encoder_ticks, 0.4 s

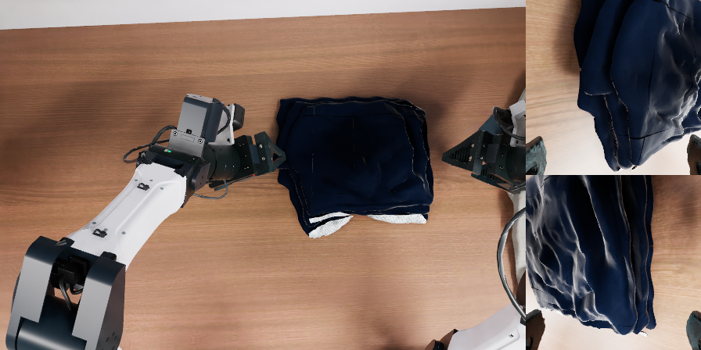R joints -32 106 78 -63 -40 -19, 341 -335 121, 33 56 -76, -12 -78 -62, 86. L joints -22 102 64 -19 29 -34, 367 20 107, 27 -63 -73, -2 -76 65, 87. Camera 34 23 910, 36 -1 -93, -5 -100 -1
1680,3254,2936,1332,1588,1827,86,1802,3203,2774,1828,2378,1656,87

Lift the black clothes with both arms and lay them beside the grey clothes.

1661,3244,2991,1263,1551,1780,91,1824,3159,2780,1782,2384,1693,91
